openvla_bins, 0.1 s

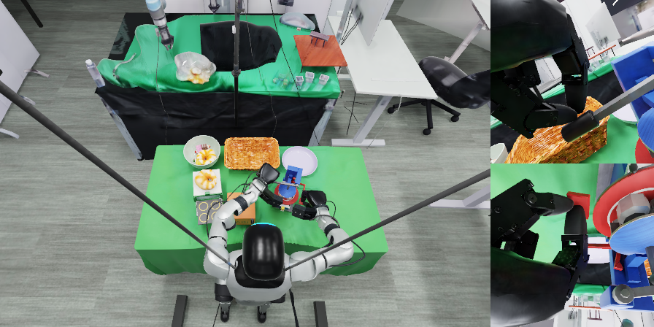R 278 184 1242, -22 35 91, -20 -93 31, 0, tips -2 85 120, 5 92 121, -40 49 63. L 113 69 1225, 1 15 99, -83 55 -8, 0, tips -12 -85 118, -8 -93 118, -51 -47 58. Camera 1265, 1 -53 -85

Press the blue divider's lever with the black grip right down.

128 128 128 128 128 128 0 128 128 128 128 128 128 128 128 128 128 131 131 128 128 128 0 128 128 128 128 128 128 128 128 128
